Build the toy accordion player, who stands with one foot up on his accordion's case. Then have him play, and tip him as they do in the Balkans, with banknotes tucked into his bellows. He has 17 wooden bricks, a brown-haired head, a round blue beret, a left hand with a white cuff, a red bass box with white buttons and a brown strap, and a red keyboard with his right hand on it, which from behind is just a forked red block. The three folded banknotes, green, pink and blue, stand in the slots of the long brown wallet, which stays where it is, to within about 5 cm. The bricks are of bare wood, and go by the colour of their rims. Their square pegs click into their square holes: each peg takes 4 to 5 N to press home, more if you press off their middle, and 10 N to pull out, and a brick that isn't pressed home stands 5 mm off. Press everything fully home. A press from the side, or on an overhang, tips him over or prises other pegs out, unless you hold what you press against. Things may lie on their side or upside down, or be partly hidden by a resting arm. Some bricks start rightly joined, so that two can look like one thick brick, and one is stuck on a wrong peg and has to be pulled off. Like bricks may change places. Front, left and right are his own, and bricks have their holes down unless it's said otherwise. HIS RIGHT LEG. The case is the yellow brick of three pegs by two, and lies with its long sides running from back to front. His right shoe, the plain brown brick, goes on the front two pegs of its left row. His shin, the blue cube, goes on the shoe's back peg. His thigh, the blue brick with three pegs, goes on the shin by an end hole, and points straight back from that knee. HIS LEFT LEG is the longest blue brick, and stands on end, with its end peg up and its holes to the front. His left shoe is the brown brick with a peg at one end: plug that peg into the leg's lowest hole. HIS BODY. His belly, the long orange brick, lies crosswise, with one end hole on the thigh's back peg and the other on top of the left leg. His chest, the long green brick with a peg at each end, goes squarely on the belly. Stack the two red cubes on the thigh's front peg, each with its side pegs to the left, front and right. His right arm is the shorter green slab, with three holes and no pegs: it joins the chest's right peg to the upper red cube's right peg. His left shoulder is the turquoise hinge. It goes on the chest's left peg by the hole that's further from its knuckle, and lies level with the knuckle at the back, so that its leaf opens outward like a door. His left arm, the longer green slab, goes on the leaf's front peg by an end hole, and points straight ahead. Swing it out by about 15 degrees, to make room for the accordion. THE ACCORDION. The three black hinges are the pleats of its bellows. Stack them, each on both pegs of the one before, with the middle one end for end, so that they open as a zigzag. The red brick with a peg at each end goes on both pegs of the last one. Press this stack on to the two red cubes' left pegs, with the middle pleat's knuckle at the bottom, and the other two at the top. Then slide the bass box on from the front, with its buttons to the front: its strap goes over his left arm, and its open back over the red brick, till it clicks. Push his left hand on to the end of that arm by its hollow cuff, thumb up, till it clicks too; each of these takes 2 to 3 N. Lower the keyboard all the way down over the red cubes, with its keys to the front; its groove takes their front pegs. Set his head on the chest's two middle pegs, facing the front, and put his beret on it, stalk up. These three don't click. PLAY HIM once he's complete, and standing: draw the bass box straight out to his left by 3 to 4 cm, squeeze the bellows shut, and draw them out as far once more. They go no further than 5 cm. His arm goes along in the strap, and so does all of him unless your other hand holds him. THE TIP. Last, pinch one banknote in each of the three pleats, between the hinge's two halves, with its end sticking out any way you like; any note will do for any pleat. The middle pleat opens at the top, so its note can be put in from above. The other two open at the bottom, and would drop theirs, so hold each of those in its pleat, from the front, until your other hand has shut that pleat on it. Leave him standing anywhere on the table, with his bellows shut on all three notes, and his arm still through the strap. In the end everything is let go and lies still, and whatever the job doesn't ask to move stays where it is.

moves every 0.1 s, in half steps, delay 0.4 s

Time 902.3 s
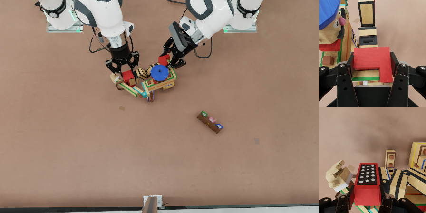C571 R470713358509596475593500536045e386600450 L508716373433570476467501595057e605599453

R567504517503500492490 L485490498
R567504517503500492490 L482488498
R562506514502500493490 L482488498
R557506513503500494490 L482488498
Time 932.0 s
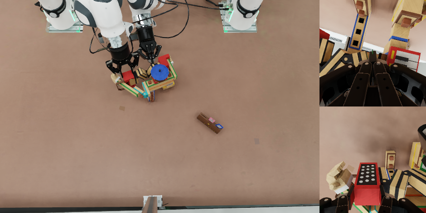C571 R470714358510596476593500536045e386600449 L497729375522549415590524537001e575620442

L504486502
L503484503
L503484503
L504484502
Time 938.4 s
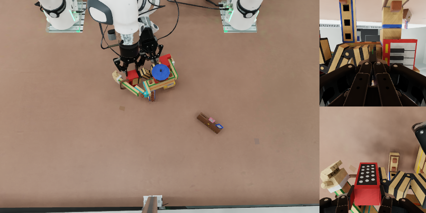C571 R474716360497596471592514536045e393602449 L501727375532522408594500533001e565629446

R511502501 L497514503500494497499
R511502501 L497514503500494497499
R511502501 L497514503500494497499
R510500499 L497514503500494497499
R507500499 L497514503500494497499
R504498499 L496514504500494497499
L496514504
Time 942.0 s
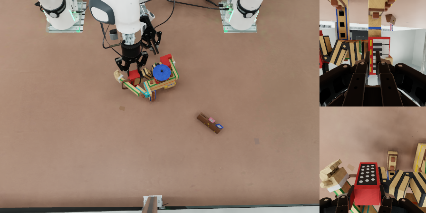C571 R476716360498595470593513535045e393602449 L504724395543525413589505545012e565627451

L597464512497480532500
L600464509497478538500
L604460508494474541500
L588468504494478535500
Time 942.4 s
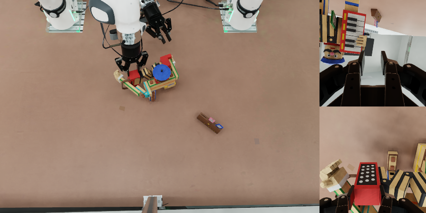C571 R476716360498595470593513535045e393602449 L517712401549530418581518555030e575615455

L588468499494476538500
L589470497492472542500
L594474493489466545500
L597474488488464546500
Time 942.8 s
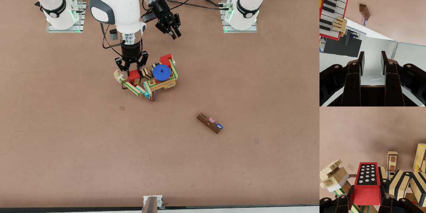C571 R476716360498595470593513535045e393602449 L529707403555537425570530565030e584608457

L593480483488462546500
L589484479486462547500
L583490476485460546500
L579492474485458546500
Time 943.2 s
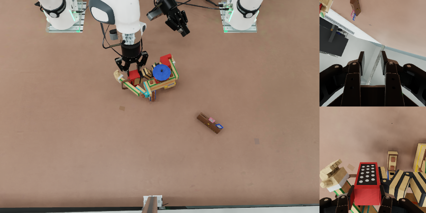C571 R476716360498595470593513535045e393602449 L539703403559544432553542574030e593602460

L573496474484458545500
L567500472484458545500
L564502472482456543500
L561502472482456543500
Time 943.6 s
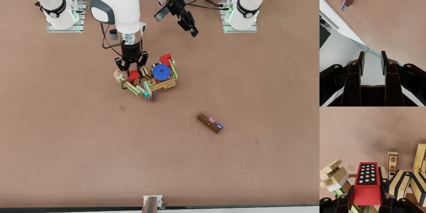C571 R476717360498595470593513535045e393602449 L548701400562552442528554579030e602599463

L557502470481456542500
L555502469481454542500
L554502470481454542500
L552502471480454540500
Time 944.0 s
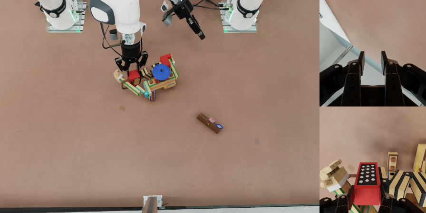C571 R476717360498595470593513535045e393602449 L555701396564560452501562579030e607597464

L550500471480452540500
L550500471478452539500
L545500470478452539500
L545500470477452537500
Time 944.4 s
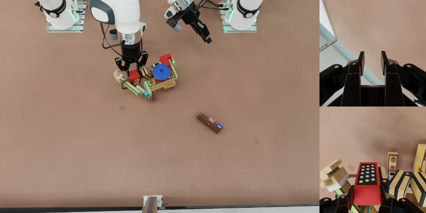C571 R476717360498595470593513535045e393602449 L561701391562568461474565571030e611596465

L543500467477452537500
L541500465478450536500
L539502465478450536500
L536502462478450536500
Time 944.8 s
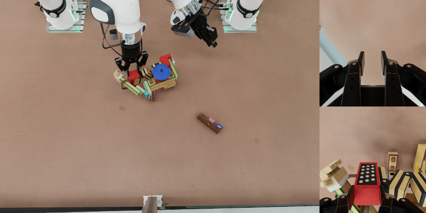C571 R476717360498595470593513535045e393602449 L565701385559574469449564557030e614596465

L530504456477448534500
L528504453477448534500
L522506447479448533500
L518506443479448533500
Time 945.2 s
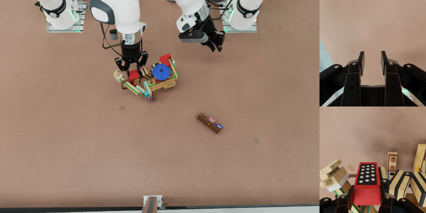C571 R476717360498595470593513535045e393602449 L569702379554580476429559538030e616595465

L512510435479446530500
L508516431479446530500
L500524422480446529500
L497532416482446527500
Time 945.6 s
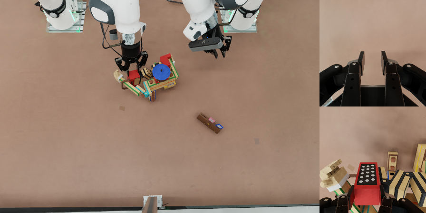C571 R476717360498595470593513535045e393602449 L572703372547586480415550514030e617595463

L495538408482444527500
L492544402482444527500
L494534425486458521500
L491536425488460519500
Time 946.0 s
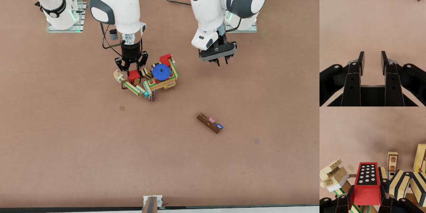C571 R476717360498595470593513535045e393602449 L573704363540590483408539489030e616596459

L488538422486460521500
L489532429488462519500
L490538420488462519500
L490544415488460519500
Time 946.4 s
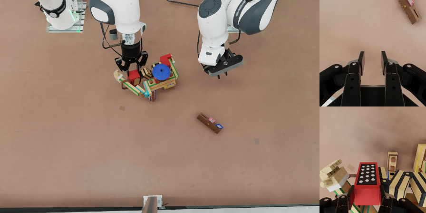C571 R476717360498595470593513535045e393602449 L572709351534593485410528468030e613598451

L489546413486462518500
L489552410488462516500
L488556409488462516500
L485558406489462518500
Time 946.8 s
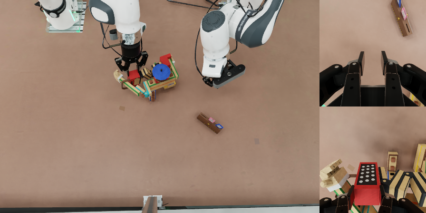C571 R476717360498595470593513535045e393602449 L570714342529595485414519452030e610601443

L491544425489470515500
L494546430489472512500
L496544436491474511500
L497542440491476511500
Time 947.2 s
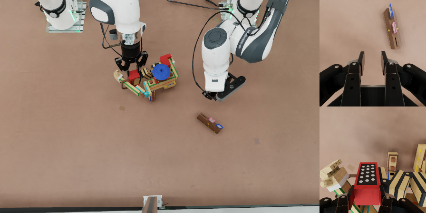C571 R476717360498595470593513535045e393602449 L568722331525596485422511439030e606606434

L500532452492480510500
L505532461494484508500
L507530469495486507500
L508526474494488505500
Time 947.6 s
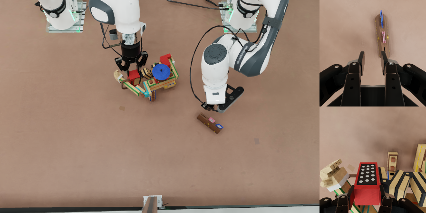C571 R476717360498595470593513535045e393602449 L566729323522596485427506432030e603611427

L511524476494490505500
L509518481494490505500
L511516482494490505500
L511514482496490504500
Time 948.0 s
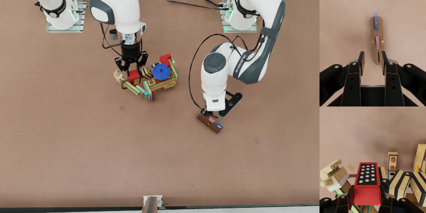C571 R476716360498595470593513535045e393602449 L566734319521597485429504429030e602615423

L512516484496490504500
L514518482496492504500
L512514484496492504500
L511510485496492504500
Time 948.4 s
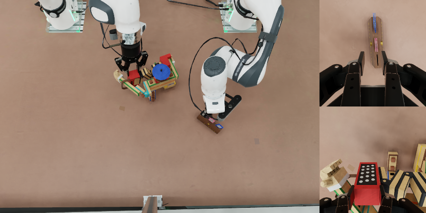C571 R476716360498595470593513535045e393602449 L566737318521597485430504429030e601616422

L511504485496492504500
L509500486494492505500
L509498486493492504500
L509500486496492504500
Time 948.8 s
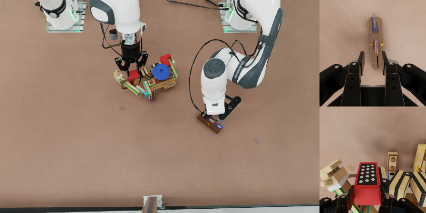C571 R476716360498595470593513535045e393602449 L566739318521597485430504429030e601617421

L511500488496492504500
L511500488496492504500
L511500488496492504500
L511500488496492504500
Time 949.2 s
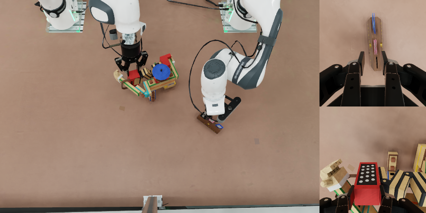C571 R476716360498595470593513535045e393602449 L566739317520597485430504429030e601617420

L511500488496492504500
L510500491496492504500
L507502496497494503500
hold
L498502504
L497502506
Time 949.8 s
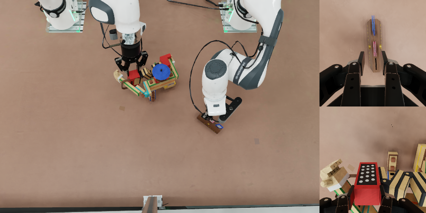C571 R476716360498595470593513535045e393602449 L567739316520597484432502427030e601617420

L497502506
L497502506
L497502506
L497502506
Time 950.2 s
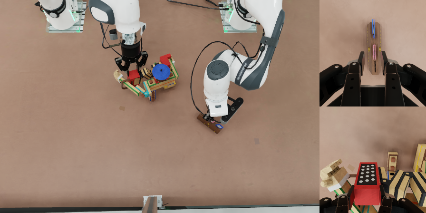C571 R476716360498595470593513535045e393602449 L568739315520597483433501426030e601617420

L498500507
L498500507
L500500506
L500500506
L500500506
L500500506
L498516504
L500528503
L500532500
L503532497
L506528495
